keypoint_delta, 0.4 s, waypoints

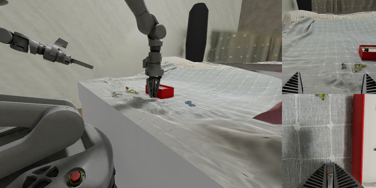R 67 198 764, -3 100 2, 86 1 51, 11. L -336 41 893, 76 38 53, 56 4 -82, 119. Camera 221, 0 24 97, 100 0 0

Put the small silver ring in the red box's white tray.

R502482503505500505498499500
